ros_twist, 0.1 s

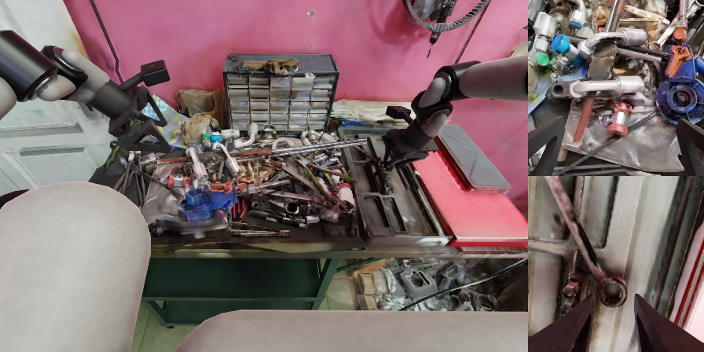R 569 -273 50, 20 13 -97, 18 -98 -10, 33. L 495 266 188, 20 -54 -82, -94 -34 0, 89. Base. Camera 65 61 505, 70 0 -71, 1 -100 0

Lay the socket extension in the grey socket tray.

right_twist: {linear: {x: -0.058, y: 0.095, z: 0.178}, angular: {x: 0.07, y: 0.03, z: 0.74}}
right_gripper: {position: 0.031}
left_twist: {linear: {x: 0.000, y: 0.000, z: 0.000}, angular: {x: 0.00, y: 0.00, z: 0.00}}
left_gripper: {position: 0.089}
cmd_vel: {linear: {x: 0.000, y: 0.000}, angular: {z: 0.00}}
